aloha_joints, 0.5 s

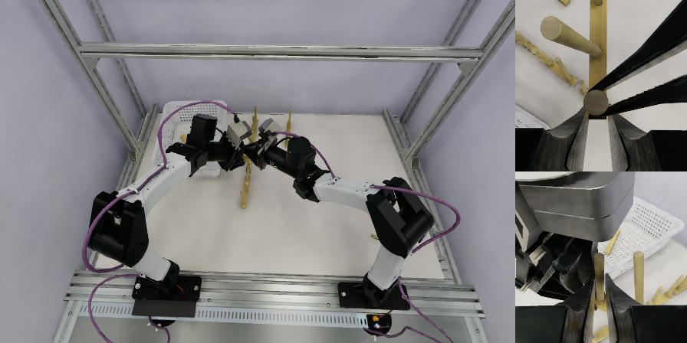R joints 42 101 61 41 -17 1, 363 86 249, 51 86 2, 86 -51 -2, 8. L joints -20 86 66 -19 29 21, 363 100 191, 47 -68 -56, -82 -57 0, 18. Camera -181 15 928, 56 3 -83, 4 -100 -1
[-0.351, 1.502, 1.155, -0.333, 0.511, 0.374, 0.21, 0.727, 1.760, 1.057, 0.719, -0.302, 0.011, 0.09]

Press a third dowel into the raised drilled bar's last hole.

[-0.353, 1.502, 1.155, -0.333, 0.511, 0.376, 0.00, 0.728, 1.760, 1.052, 0.716, -0.302, 0.012, 0.28]
